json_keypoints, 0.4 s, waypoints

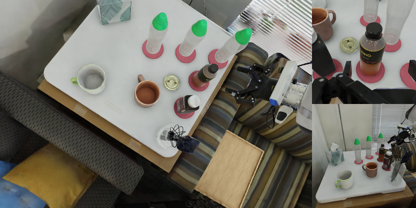R 666 -153 161, 44 70 -56, 85 -53 0, 87. Camera 456 216 852, 17 -15 -97, -2 -99 14
{"arm": {"points": [614.0, -237.0, 228.7, 620.9, -124.2, 161.5, 712.0, -181.0, 161.3]}}

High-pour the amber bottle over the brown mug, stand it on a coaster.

{"done": true}
